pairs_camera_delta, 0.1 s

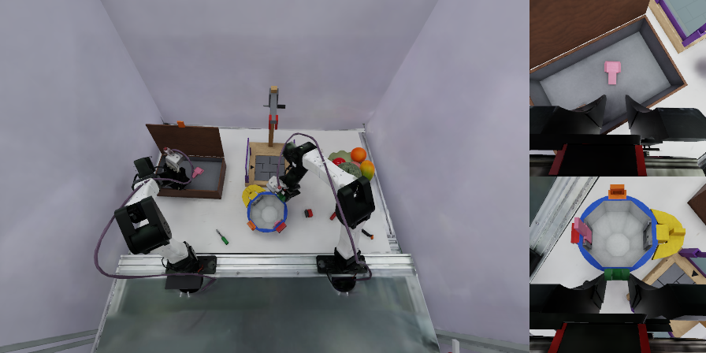R 76 82 926, -49 73 47, -64 -67 37, 44. L -362 6 995, 45 -30 84, 85 44 -30, 41. Camera 973, 2 -50 -87

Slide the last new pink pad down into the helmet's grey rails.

R: grip=-44 | L: position x=+0 y=-16 z=+2 rotation rx=+5.5 ry=+0.2 rz=+1.2 grip=+1
